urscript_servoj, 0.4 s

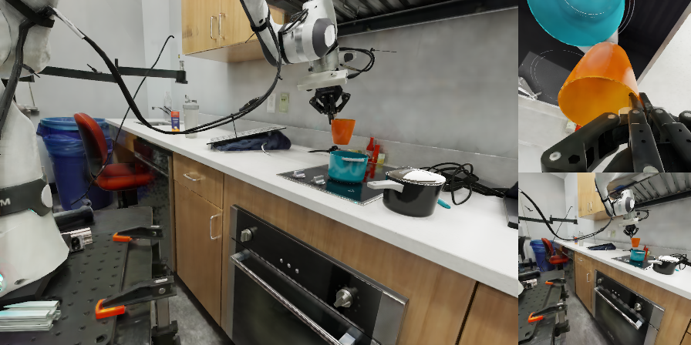R joints -10 37 34 -88 -30 145 -6, 766 251 183, 41 16 -90, -62 77 -15, 5. Camera 214 -458 229, 37 89 -27, 93 -37 6
servoj([-0.1686, 0.6541, 0.5902, -1.5420, -0.5163, 2.5255, -0.1002])
rq_move(241)

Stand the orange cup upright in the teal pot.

servoj([-0.1900, 0.5887, 0.5314, -1.6067, -0.4632, 2.5251, -0.0385])
rq_move(254)
